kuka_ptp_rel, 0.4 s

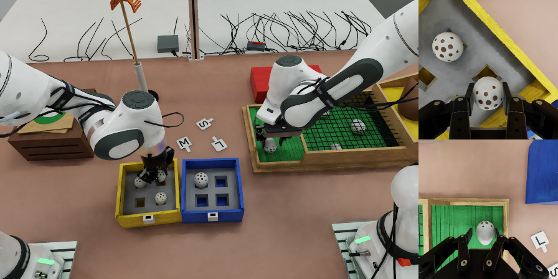R joints -19 19 51 -140 -23 145 -129, 375 -261 59, -9 -3 -100, 1 100 -3, 62. L joints -24 6 -32 -146 4 150 -107, 247 142 92, -1 0 -100, 74 -67 -1, 37. Camera -195 7 869, 60 -4 -80, -7 -100 0

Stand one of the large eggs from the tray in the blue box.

R: PTP_REL {A1 0.27, A2 0.30, A3 -0.23, A4 0.18, A5 0.17, A6 -0.13, A7 0.07}
R: GRIP(48.3)
L: PTP_REL {A1 -0.19, A2 1.40, A3 0.46, A4 0.10, A5 1.66, A6 1.04, A7 -1.20}
L: GRIP(36.5)
